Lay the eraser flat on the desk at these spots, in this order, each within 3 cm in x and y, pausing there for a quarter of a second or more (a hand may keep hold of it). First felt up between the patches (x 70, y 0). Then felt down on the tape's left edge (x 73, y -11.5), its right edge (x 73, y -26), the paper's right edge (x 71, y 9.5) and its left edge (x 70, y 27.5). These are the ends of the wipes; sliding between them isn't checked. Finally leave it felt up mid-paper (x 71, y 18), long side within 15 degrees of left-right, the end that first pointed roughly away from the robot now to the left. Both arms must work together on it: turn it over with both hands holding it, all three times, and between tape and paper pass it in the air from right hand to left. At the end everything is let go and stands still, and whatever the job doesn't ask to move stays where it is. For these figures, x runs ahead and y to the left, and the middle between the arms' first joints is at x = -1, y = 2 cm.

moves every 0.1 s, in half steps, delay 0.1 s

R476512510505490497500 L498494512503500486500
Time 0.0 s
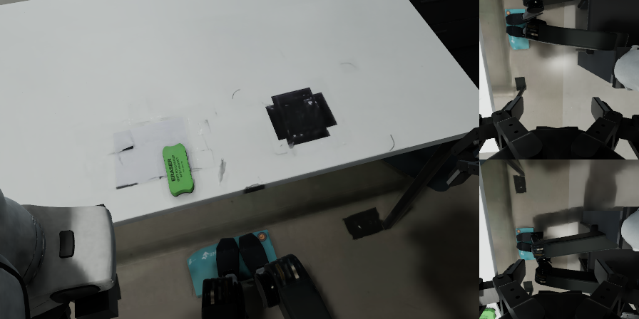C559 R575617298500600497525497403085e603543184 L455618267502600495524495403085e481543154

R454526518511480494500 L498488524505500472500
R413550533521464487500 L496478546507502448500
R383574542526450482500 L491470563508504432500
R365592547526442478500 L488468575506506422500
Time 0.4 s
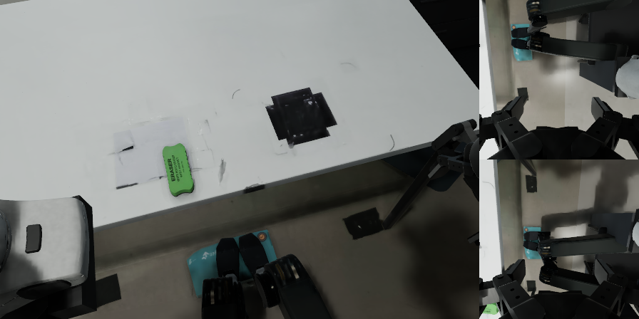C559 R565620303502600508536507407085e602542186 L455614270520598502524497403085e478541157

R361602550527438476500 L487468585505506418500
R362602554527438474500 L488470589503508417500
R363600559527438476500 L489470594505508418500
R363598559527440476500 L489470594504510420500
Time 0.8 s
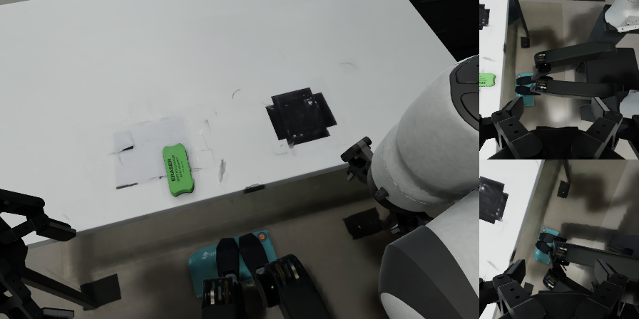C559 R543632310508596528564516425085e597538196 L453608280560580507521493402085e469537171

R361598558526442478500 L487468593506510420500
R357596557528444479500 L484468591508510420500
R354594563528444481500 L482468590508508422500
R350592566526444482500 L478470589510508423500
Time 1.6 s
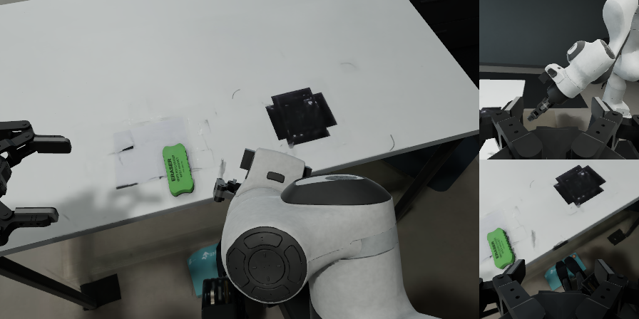C559 R503654326499578563598514484085e579538235 L451595304599506509510491401085e455542218

R335600570525446484500 L472486564511508439500
R347592560525452486500 L479488549511506453500
R362584552523458488500 L483486538509506461500
R392570543518466489500 L486484524507504473500
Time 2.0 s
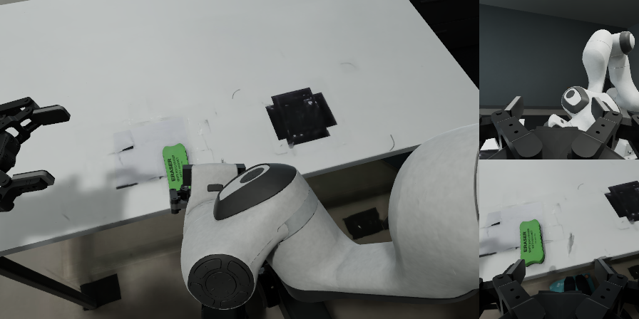C559 R482666334487569571599506512085e571547256 L449593312597477507506494400085e450551232

R414554537516474491500 L487484514504504480500
R440538530511480494500 L488488508500502488500
R455526522509486496500 L489490504499502494500
R472518517507490495500 L489492504499502496500
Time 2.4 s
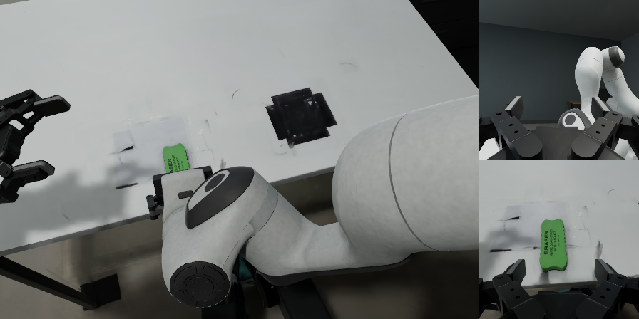C559 R473672338481566573597502523085e566554265 L448592314595471506505496400085e448553235

R482514511505494495500 L491494504497502495500
R486512508505494497500 L493494503497504495500
R489514506505496497500 L493498503
R491514506505496497500 L495502503
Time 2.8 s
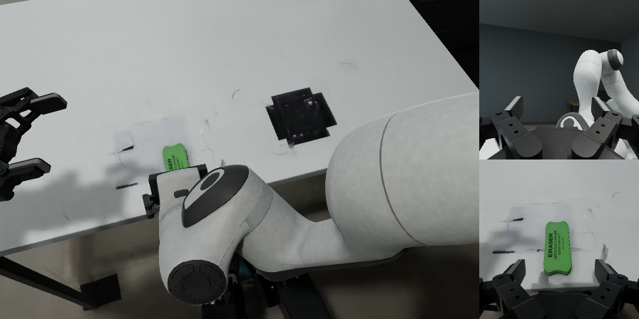C559 R472672339481565573597502524085e565556266 L448591314595469506505495400085e448554236

R491514506503496496500 L497504504
R491514504 L497504504
R491512503
R495506503
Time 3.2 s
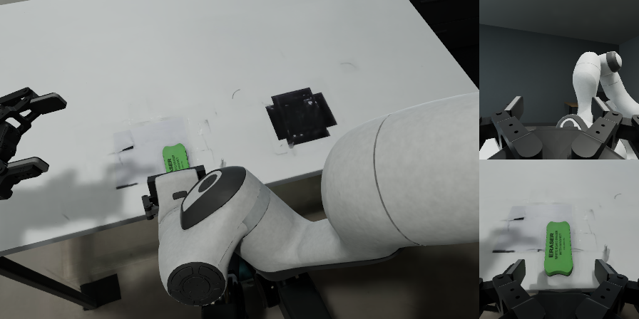C559 R471673339480565574597500525085e564556266 L447592314595469505504495400085e447555236

hold
L500496498
R502496500
R502496498
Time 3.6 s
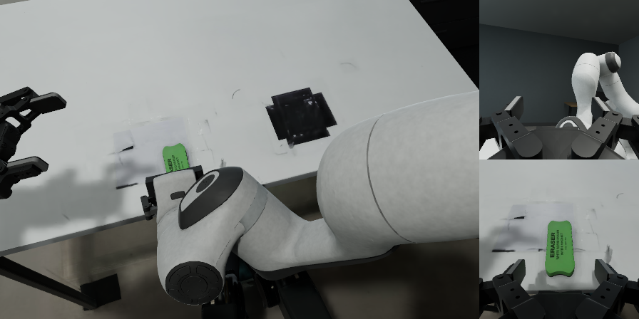C559 R470674340480565574597500526085e564557267 L447592314595469505503495400085e447555237

R502496498
R502498498
R502498498
R502498498
R502498498
R502498498
R502498498
R502498498
R502498498
R502498498
R502498498
R502498498
R502498498
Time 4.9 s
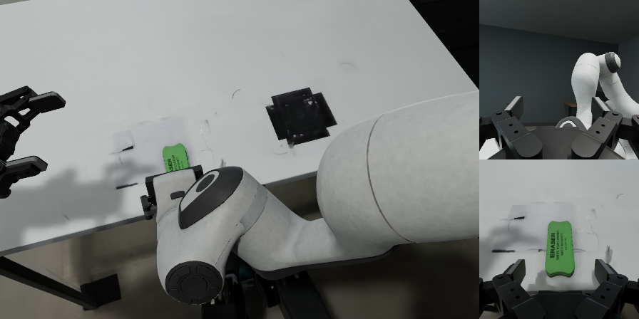C559 R470674340480565574597500526085e564558268 L447591314595469505503495400085e447555236

R502498498
R502498498
R498510512
R493522525
R489540539
R483556550
R477568551
R471572546
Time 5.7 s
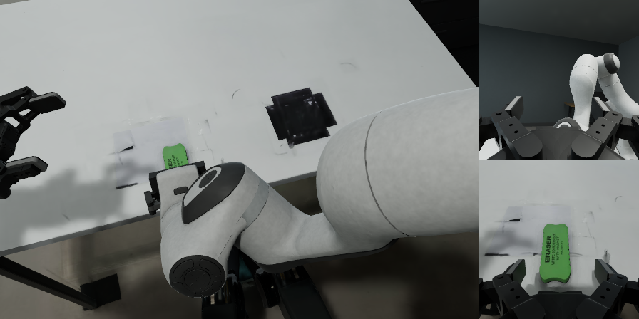C559 R471677344481564575597499526085e563560270 L447591314595469505503495400085e447555236

R471568537
R470558531
R471546523
R474536520
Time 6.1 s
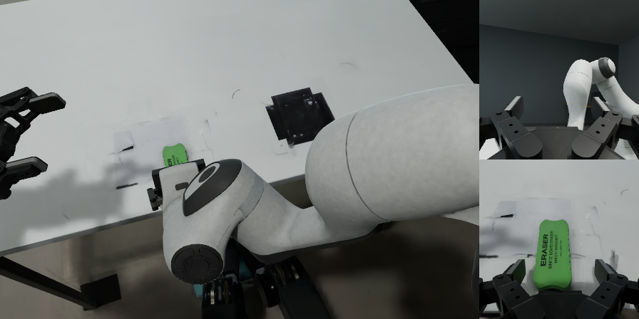C559 R470684348481565574597499526085e561565274 L447591314595469505504495400085e447555236

R477528516500498502495
R479524513502498502495
R482520511500498502483
R484518509500500502488
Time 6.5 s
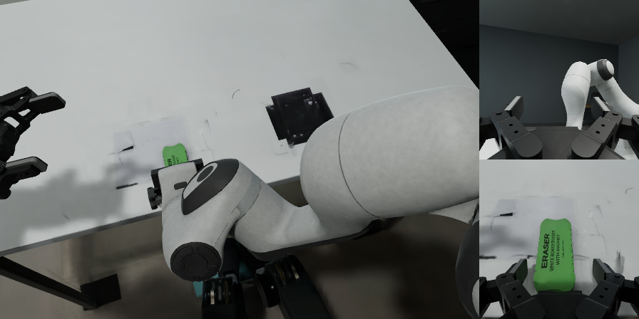C559 R469685349481564574596499527080e561567276 L447591314595469505504495400085e447554236

R484518507499500504488
R482518507
R485518505
R489514504
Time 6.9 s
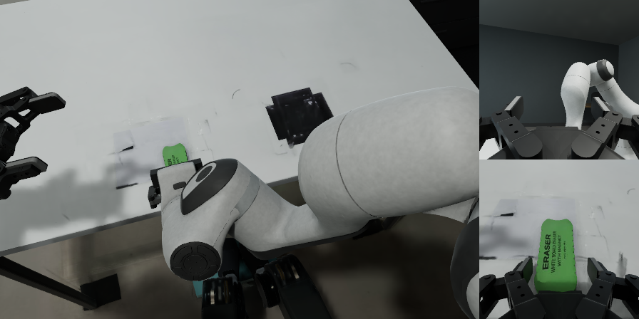C559 R468686350480564574596499527068e560569276 L447591314595469505504495400085e447554236

R493508503
hold
R500496500
R502494500
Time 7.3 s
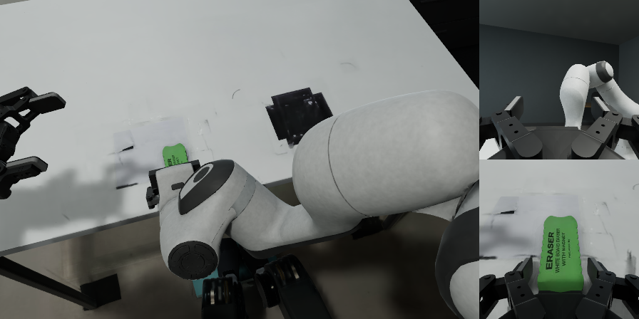C559 R467688351479564574596500527068e559571277 L447591314595469505504495400085e447554236

R502494498500500500460
R502494498500500498460
R504494499500500498460
R504494499500500498460
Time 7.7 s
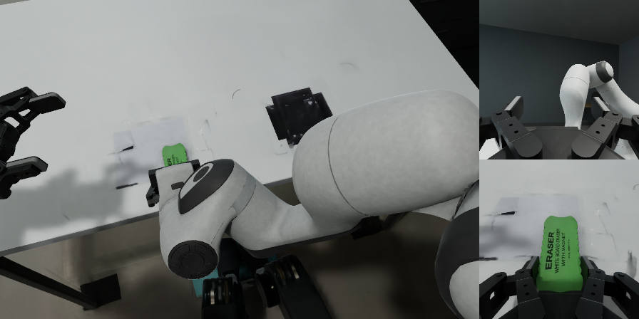C559 R467688351479564574596501527049e559571277 L447591314595469505504495400085e447554236

R504496499500500498460
R504496499500500498460
R504496499500500498460
R504496499
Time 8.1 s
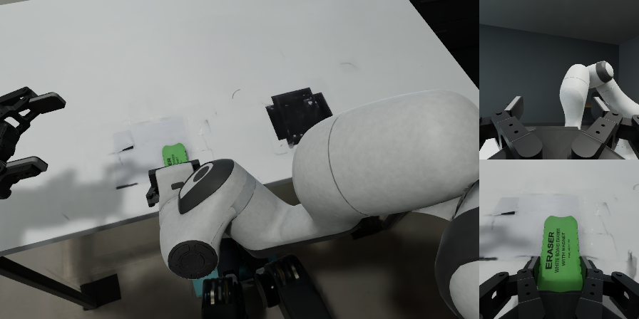C559 R467688351479564574596501527048e559570277 L447591314595469505504495400085e447554236

R504496499
R504496499
R504496499
R509472497492498497490
R513448494487496494490
R525408494474490489490
R537372497466484488490
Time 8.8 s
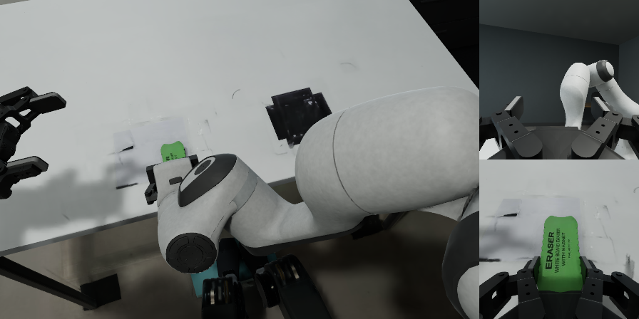C559 R467683351480569570596499529048e562567275 L447591314595469505504495400085e447554236

R549360499464478485490 L510506514502500498500
R547390496474482489490 L510506514
R550408491475480489490 L518512526503500496500
R538448479477484490490 L514510523
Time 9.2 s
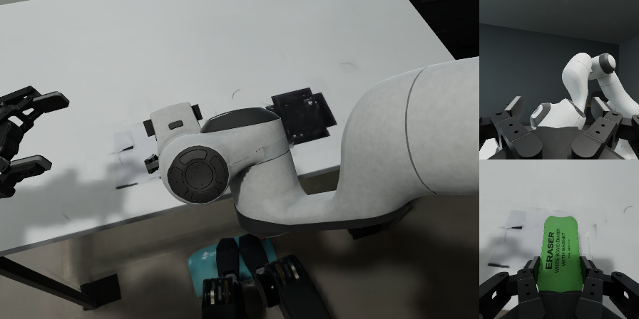C559 R472662354478579557592498538048e571557271 L449592315595469505503494400085e448555237

R540448481474476487490 L523520543503498492500
R535458484477478490490 L515518539503498492500
R548440494476470487490 L525528555504498489500
R546448494480476488490 L514524545504498489500
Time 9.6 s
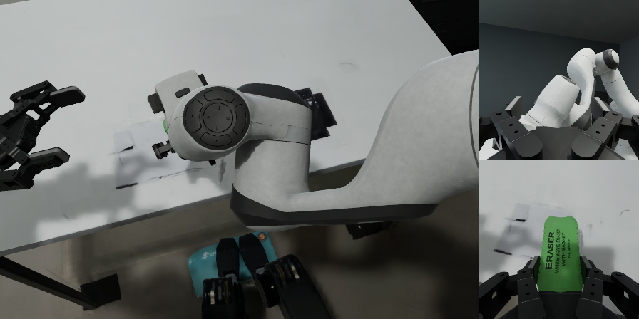C559 R476653353476586545586498550048e578553268 L453593319595468505504494400085e448555238

R557436498481464491490 L522532559504498489500
R546454494487470496490 L512526547504500491500
R559442499486458497490 L518534560506500491500
R567440500492450509490 L524540571508500489500
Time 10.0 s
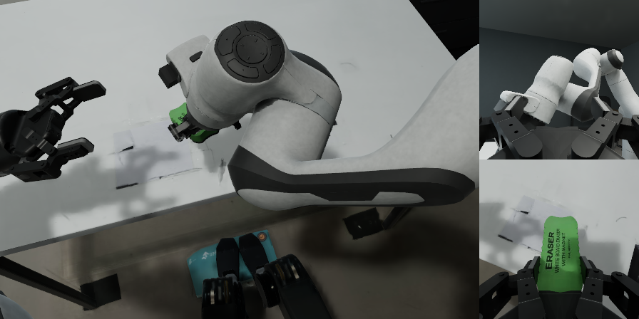C559 R484642355471590534574499567048e590550266 L458597326593464506504494400085e449559242

R573430501497440518490 L531548585508500489500
R572432507505438529490 L538558590508502487500
R564438508507438540490 L540562593508502487500
R546444506507438552490 L538566592508502487500
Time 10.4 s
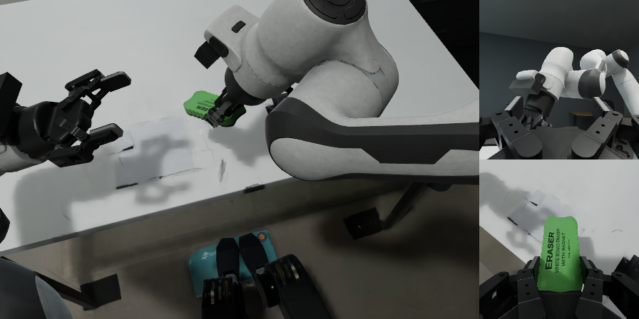C559 R496634357459587527553499585048e604551266 L464603335591460507505494400085e450564248

R534444504505436560490 L535566590510502488500
R528438505506438568490 L531566589510502488500
R525432507507438572490 L531564587510502488500
R524432504506446568490 L526558580510502488500
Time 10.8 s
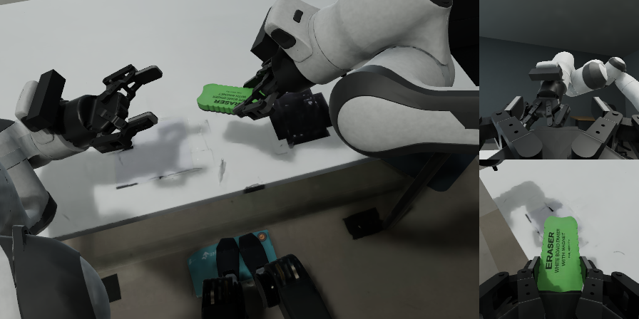C559 R503630359437576515525501597048e626563271 L472612347589456506505495400085e450574255

R522434504505452564490 L522552571510502488500
R517436507504462554490 L512542557510502490500
R514438511504470545490 L506534548508502491500
R510444514502480535490 L497522536507502493500
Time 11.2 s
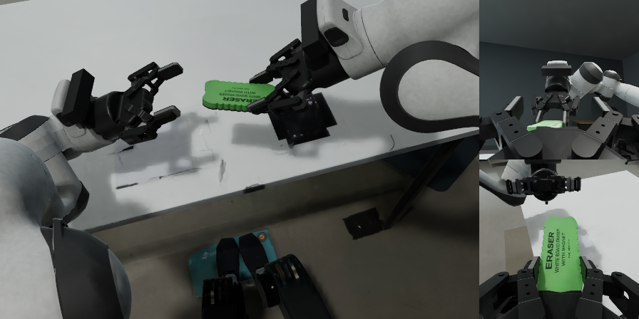C559 R506627358420560502503501600048e641582277 L477619354588453505504497400085e450583260

R510448514501486527490 L493514529505500493500
R510454514500492520490 L488508522505500495500
R510458514499496514490 L487504518503500494500
R512460514500498512490 L487502516503500494500
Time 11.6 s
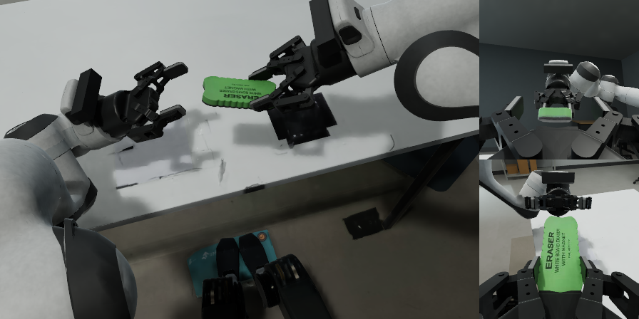C559 R506626358416554498497500600048e644590278 L478621356588452504504498400085e450586262

R512462514498498512490 L487502514503500494500
R512464514498498512490 L485502514503500494500
R512470514498500510490 L485502514503500492500
R510480510499500508490 L488502512503502494500
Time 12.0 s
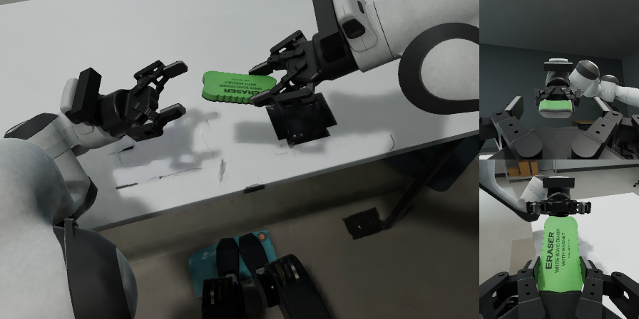C559 R507622359415552497497500600048e644591279 L478621357588452505505499400085e450587262

R506490503 L489502506
L492498501
R499502496 L492494497
R497502495 L495492495
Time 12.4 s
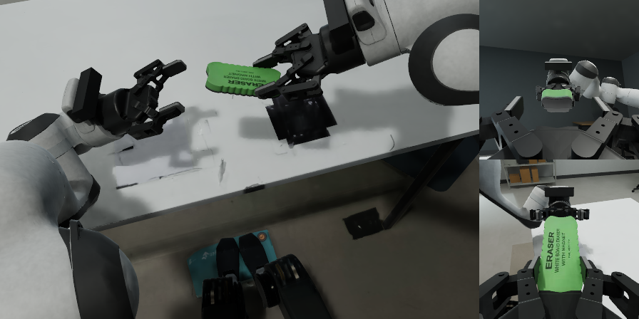C559 R508621360413549497497501600048e645593279 L477622359587451504504499400085e449590263

R497502495 L497492495
R496502497 L501494496
R498502498 L503498496
R498502498
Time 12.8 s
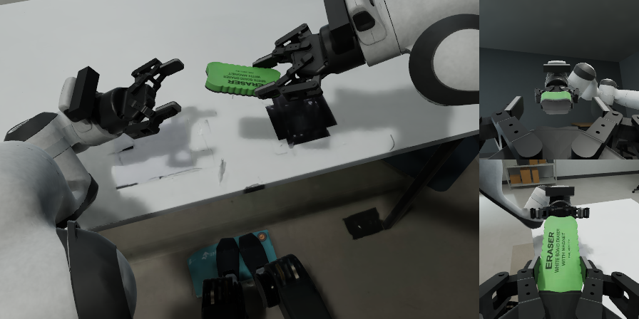C559 R507621360413549497496501600048e645594279 L476621358587450503503500400085e449591263

R498502498
R498502498
hold
hold
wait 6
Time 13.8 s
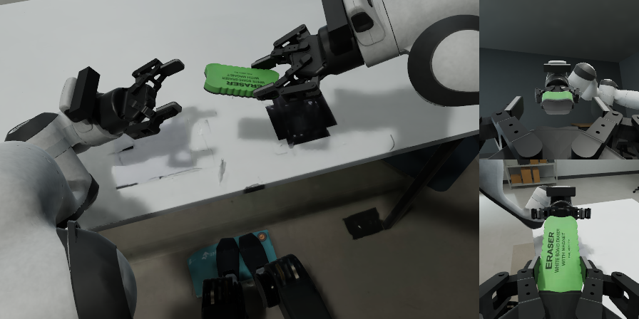C559 R507621359413550496496500600048e645593279 L476621358586450503503499400085e449591263

hold
L502496500
hold
hold
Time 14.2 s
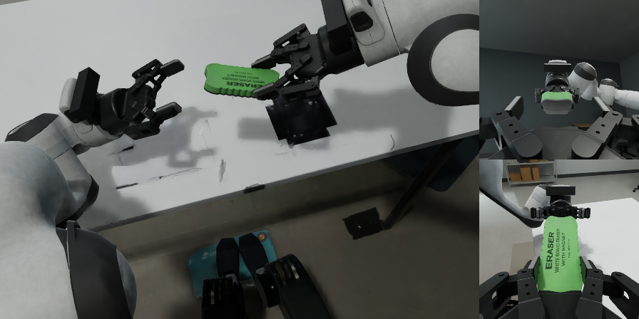C559 R507621359414550497496500600048e645593279 L476621358586450503503499400085e449591263

hold
hold
L502504500
L502504500
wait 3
L522504502
L546506504
L572508507498500500500
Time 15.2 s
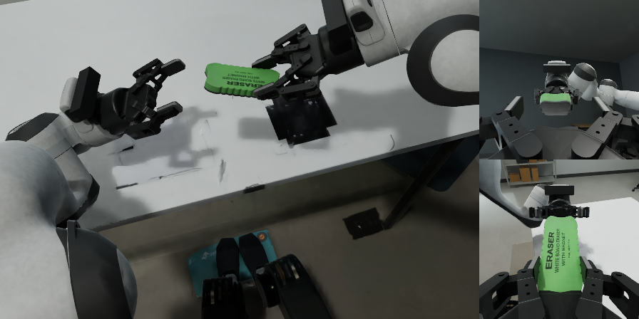C559 R507621360414550497497500600048e645593279 L478621358586450503503499400085e450590263

L590508506
L586506506
L573504503
L546502502
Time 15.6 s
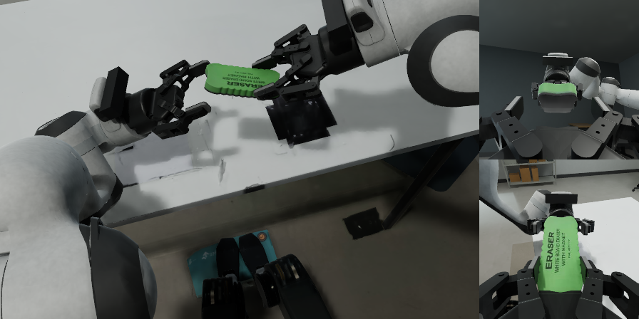C559 R507621360414550497497500600048e645593278 L491622359586450502501497400085e455589264

L524500502
L508498503502496500495
L502498502502496500495
L499498504502496500483
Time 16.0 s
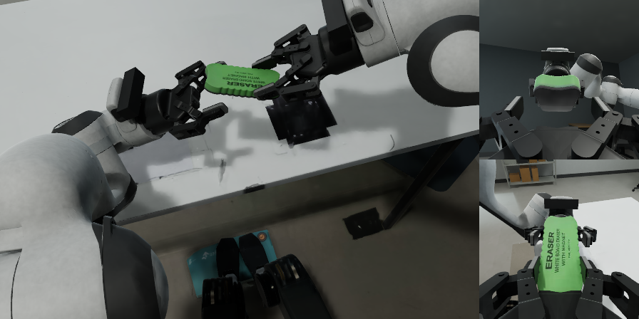C559 R507621360414550497497500600048e645593278 L495623359587450502501497400080e457587264

L500498502502496498487
L500498502502496498488
hold
hold
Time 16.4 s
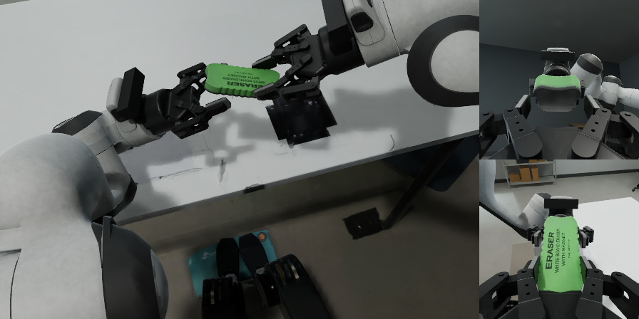C559 R507621360414550497497500600048e645593278 L495623359587450503501497400067e457587264

L497498504
L497498504
L496498501
L494498501
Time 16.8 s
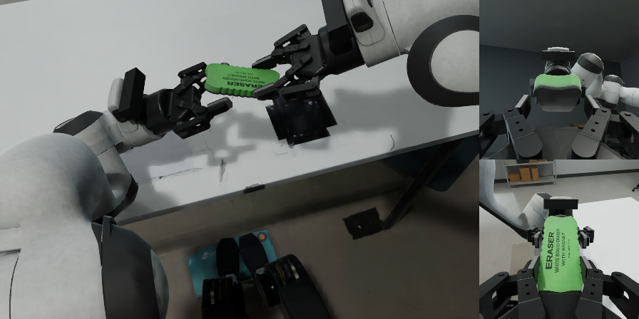C559 R507621360414550497497500600048e645593278 L495623359586450503502498400067e457587264

L496498501
hold
L500500500500500500460
L500500500500502500460
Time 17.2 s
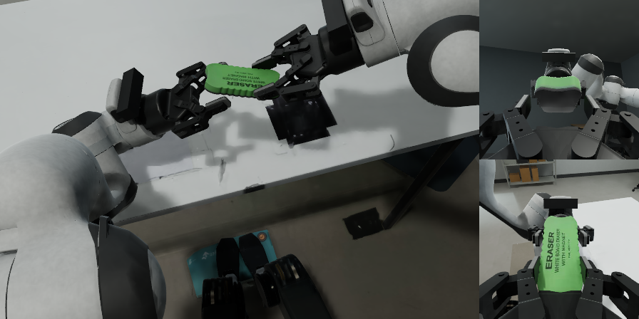C559 R507621360414550497497500600048e645593278 L495622359586449504503498400067e456587264

L502500500500502500460
L500500500500502500460
L502500500500502502460
L502500500500502502460
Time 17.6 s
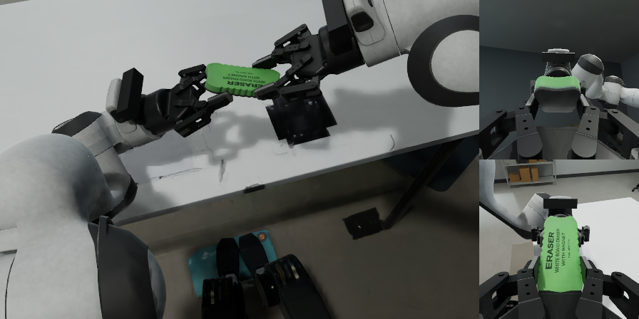C559 R507621360413550497497500600048e645593278 L495622359586449504503498400048e456587264

L502500500500502502460
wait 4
R500500500490500500490 L502500500490502500490
R500500498482500501490 L502500500482502501490
R500500498462498499490 L500502498462500499490
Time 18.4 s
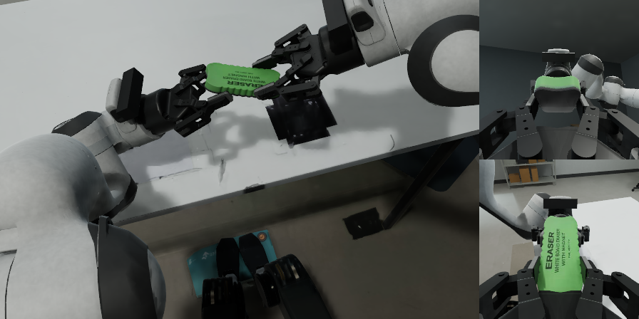C559 R507621360413550497498503600048e645593279 L495622359586450504502496400048e456586263

R498502498445496498490 L501502496445498498490
R496500499427494497490 L499502496427496497490
R492498499415494497490 L493498493415494497490
R488496498409494498490 L489494492407492495490
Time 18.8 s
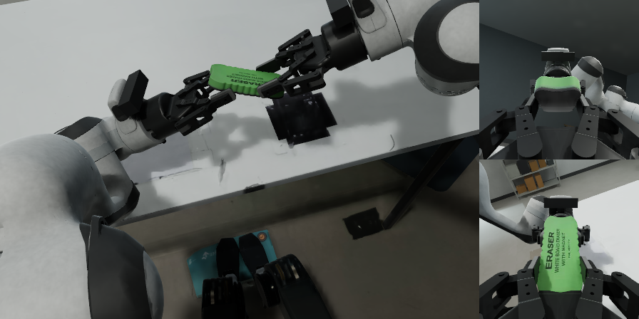C559 R509622360413547484500533594048e642593281 L496623359587454516499466406048e457578259

R486494497407492499490 L489492492405490495490
R486496499407492499490 L489492492405488495490
R488498500405492499490 L491494494405488495490
R489500502405494499490 L492496497403488495490
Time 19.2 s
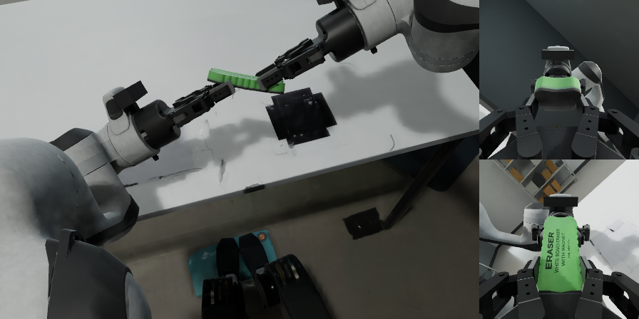C559 R509620359414535463500572569048e636595286 L496622358588466535499427432048e459564250

R489504504404496501490 L492498499403488497490
R491508506404496501490 L493502503405488497490
R493510507404496501490 L493504503405488499490
R493512505406496501490 L496506501405490499490
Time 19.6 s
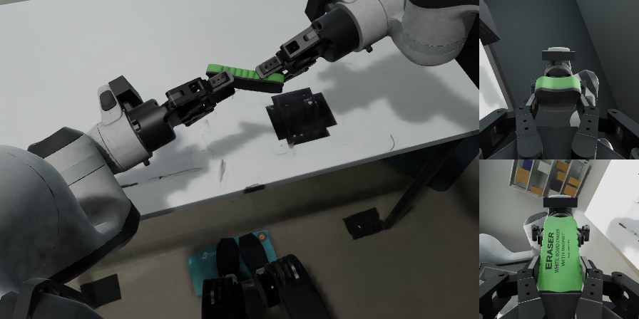C559 R508619359414515452501596528048e631599290 L495620357587485548498404473048e462552239

R493512505406496501490 L496506501406492501490
R493512503406494501490 L496506499407494499490
R493514503406494501490 L496506499407494499490
R493514505407494499490e492538509 L498508502407494499490
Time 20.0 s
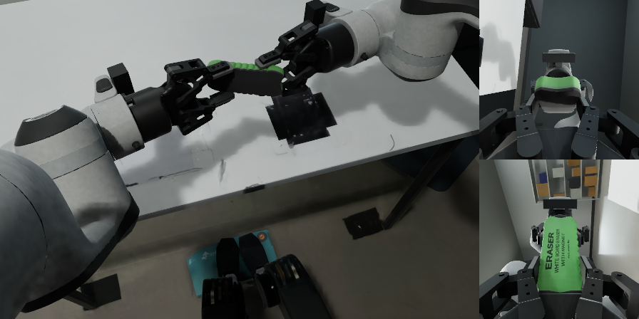C559 R508618358414491450501598480048e629605292 L495619357586510551499402521048e466546231

R495514505407496499490e502528502 L497508504407496499490
R495514505407498499490 L499508506407498497490
R497514506407500497490 L501508506407498495490
R499514506407500495490 L503508507407500495490
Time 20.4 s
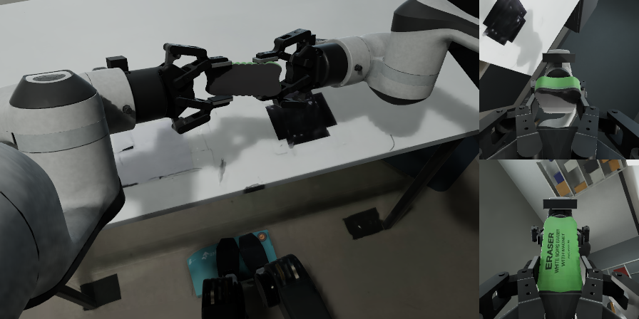C559 R507618358415466459503574433048e631608292 L494618357584535541497427568048e467544228

R503516507407502495490e538500480 L504510509407500495490
R505518507407504495490e541494477 L506514511408502493490
R503522509405504495490 L506516513406502491490
R502520511414504492490 L505516515414502491490
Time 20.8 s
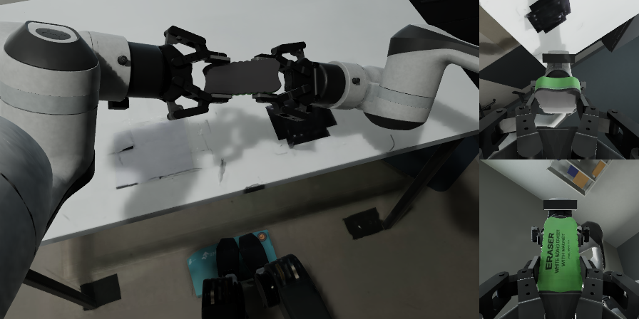C559 R507618358415453475504541409048e635609289 L494617357584548525495460592048e467546231

R504518511424504492490 L507516516425502490490
R504516511442504494490 L507514516441504491490
R504512511454504494490 L507510516452504493490
R502510511469504494490e510478490 L504508513467502494490
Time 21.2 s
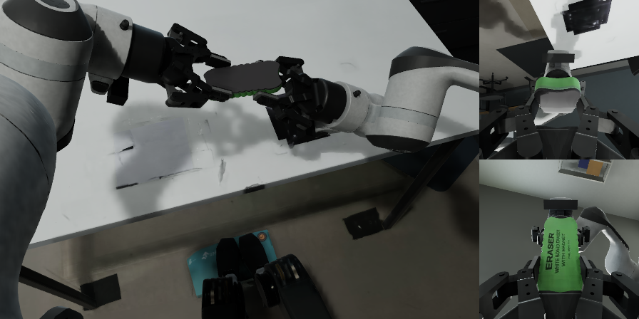C559 R508619358414449492504508400048e640607286 L495618358585552508495493600048e466552239

R499506508476502496490 L502506511476502496490
R517504509486502497537 L501504508485502495490
R533502508491502496537 L501504508491502496490
R563502509492502497537 L499506508492502497490
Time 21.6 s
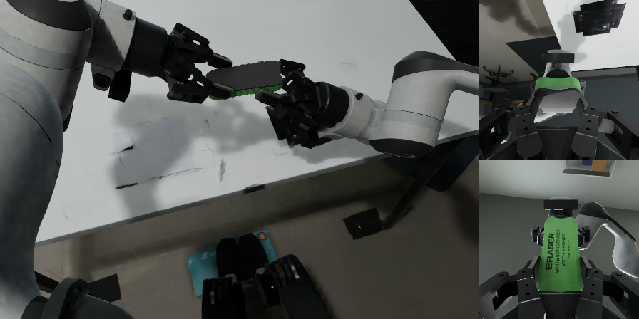C559 R509619360414450496504501400061e643605284 L495618358586551505495499600048e465555242

R590500508494502497530 L497506508492500497490
R593498503498500500517 L495530515494498501490
R583500493 L493550525495496503490
R557504486 L491584539496492509490
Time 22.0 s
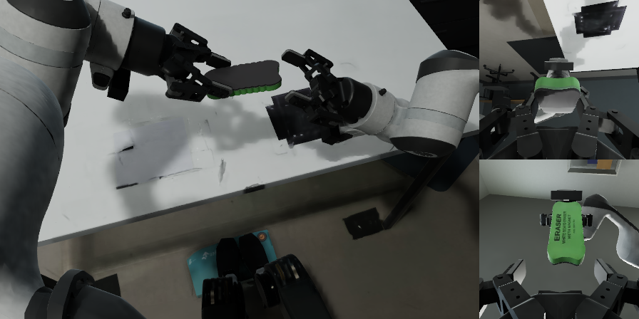C559 R522618363414449500500499400085e647604280 L494621359586551504495501600048e465557245

R534506482503494496500e509474485 L486610552497488514490
R512508480503492494500e499478496 L485628560499486518490
R499508482503492494500 L487636561500486520490
R495508483503492494500 L487638559500488520490
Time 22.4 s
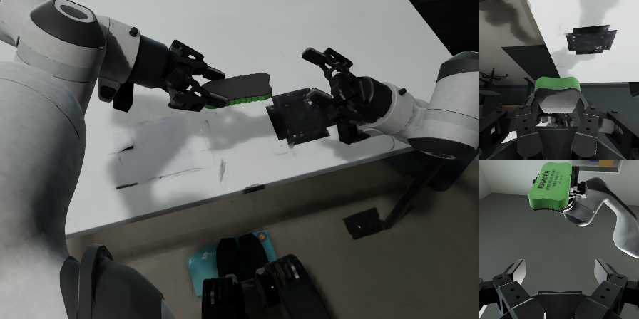C559 R527617362414449501500498400085e650602277 L491640367581557509486504599048e465564251

R495508485503492496500 L486638554503490519490
R497508485503494496500 L487638548503492517490
R497508485502494498500 L486638546503494517490
R496508487503494496500 L487632538505496515490
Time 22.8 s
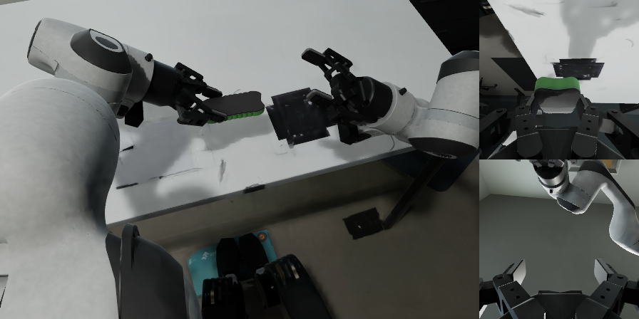C559 R527617362414449500501498400085e650601277 L489658373577563512481504598048e466572257

R496508491503496496500 L490624533506496511490
R495506495 L495606526506498509490
R496502497 L498590520507500505490
L503568519508500503490
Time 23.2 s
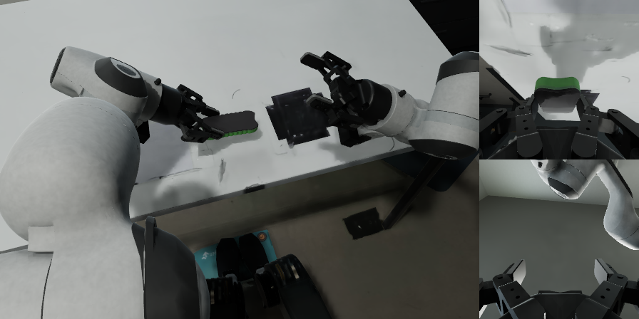C559 R526618360413450498503499400085e649600277 L488677375574566512480505598048e466581262

L505552517508500501490
L505538517510500500490
L505528515510498500490
L503520515510498500490
